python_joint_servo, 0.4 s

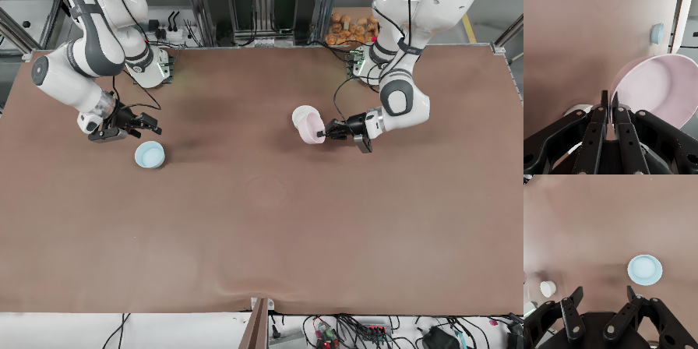R joints 16 -14 -6 -147 26 133 -7, 417 -383 221, -1 34 -94, -2 -94 -34, 87. L joints -8 7 -10 -148 -87 127 59, 379 231 137, -3 -84 -54, -3 -54 84, 5. Camera 855 32 1036, -33 -3 -94, 0 100 -3
right.servo_j([0.275, -0.251, -0.110, -2.573, 0.456, 2.324, -0.123])
right.gripper.move(0.087)
left.servo_j([-0.135, 0.126, -0.172, -2.583, -1.511, 2.212, 1.034])
left.gripper.move(0.005)

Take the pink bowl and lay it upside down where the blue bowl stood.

right.servo_j([0.352, -0.280, -0.033, -2.561, 0.556, 2.346, -0.026])
left.servo_j([-0.207, 0.283, -0.247, -2.443, -1.702, 2.232, 1.086])
left.gripper.move(0.000)
